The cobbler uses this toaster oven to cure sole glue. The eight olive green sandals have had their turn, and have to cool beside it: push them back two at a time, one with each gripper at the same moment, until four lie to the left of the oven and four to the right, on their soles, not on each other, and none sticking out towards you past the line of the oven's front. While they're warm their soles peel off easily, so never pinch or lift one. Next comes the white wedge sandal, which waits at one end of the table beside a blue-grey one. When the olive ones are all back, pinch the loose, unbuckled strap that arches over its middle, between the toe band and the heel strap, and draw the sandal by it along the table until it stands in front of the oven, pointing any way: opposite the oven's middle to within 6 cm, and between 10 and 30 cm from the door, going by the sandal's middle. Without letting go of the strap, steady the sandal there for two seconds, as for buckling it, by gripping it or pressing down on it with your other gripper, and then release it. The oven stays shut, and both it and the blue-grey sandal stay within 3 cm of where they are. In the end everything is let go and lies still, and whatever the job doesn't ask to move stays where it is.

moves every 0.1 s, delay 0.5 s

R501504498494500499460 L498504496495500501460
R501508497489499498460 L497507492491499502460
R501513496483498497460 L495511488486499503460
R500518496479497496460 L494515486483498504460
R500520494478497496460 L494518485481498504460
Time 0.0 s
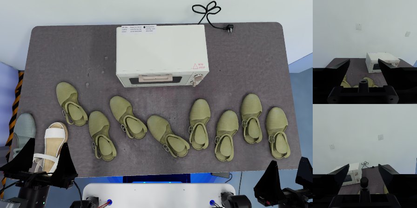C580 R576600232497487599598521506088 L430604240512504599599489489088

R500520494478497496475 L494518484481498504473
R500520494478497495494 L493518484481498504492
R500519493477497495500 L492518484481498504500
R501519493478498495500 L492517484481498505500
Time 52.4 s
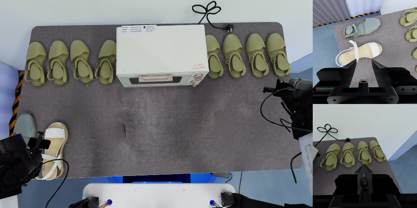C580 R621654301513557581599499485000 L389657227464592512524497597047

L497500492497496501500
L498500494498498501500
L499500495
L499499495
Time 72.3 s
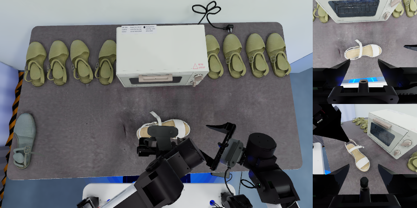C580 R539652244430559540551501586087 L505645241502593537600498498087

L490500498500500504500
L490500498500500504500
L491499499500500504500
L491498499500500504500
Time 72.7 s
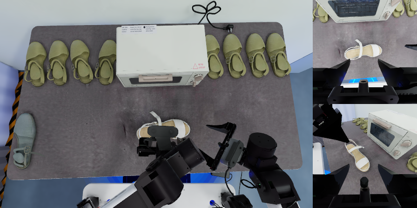C580 R539652244430559540551501586087 L505645241503593537600498498087

L490498498500500504500
L490500498500500504500
L490500498500500504500
L491498499500500504500
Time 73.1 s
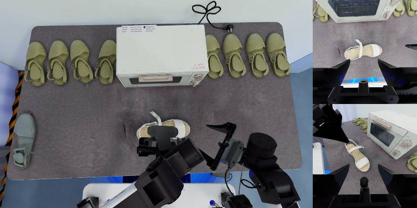C580 R539652244430559540551501586087 L505645241502593536600498498087

L491497499500500504500
L490499498500500504500
L490501498499500505500
L490500498500500504500
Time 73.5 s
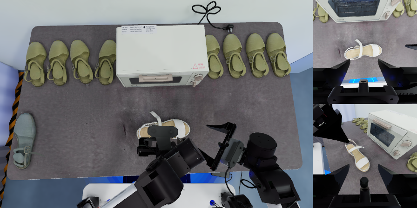C580 R539652244430559540551501586087 L505645241502593536600498498087

L490499498500500504500
L491499499500500504500
L491498499500500504500
L490499498500500504500
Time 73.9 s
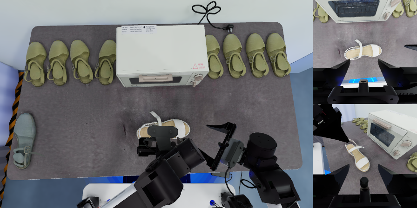C580 R539652244430559540551501586087 L505645241503593537600498498087

L490500498500500505500
L490500499500500504500
L491499499500500504500
L491499498500500504500
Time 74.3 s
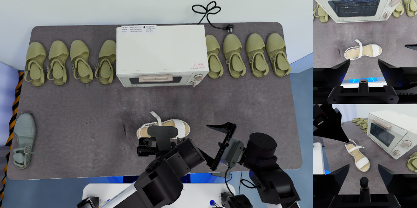C580 R539652244430559540551501586087 L505645241503593537600498498087

L491499498500500504500
L490499498500500504500
L490499498500500504500
L491499498500500504500
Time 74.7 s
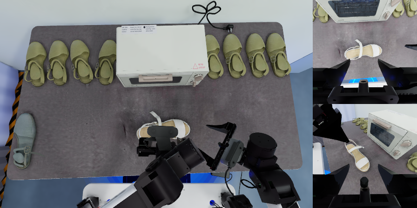C580 R539652244430559540551501586087 L505645241503593537600498498087

L491498499500499504500
L491498499500499504500
L490500498500500504500
L490501498499500505500
L491499498500500504500
L490499498500500504500
L490500498500500504500
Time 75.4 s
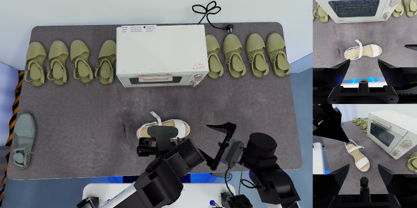C580 R539652244430559540551501586087 L505645241503593537600498498087

L491498499500500504500
L491498499500500504500
L491499498500500504500
L490500498499500504500
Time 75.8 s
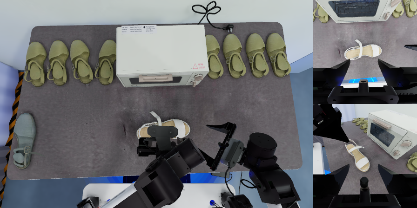C580 R539652244430559540551501586087 L505645241502593537600498498087

L490500498500500504500
L491500498500500504500
L491499498500500504500
L491498498500500504500
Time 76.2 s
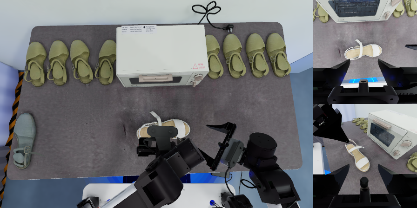C580 R539652244430559540551501586087 L505645241502593537600498498087

done
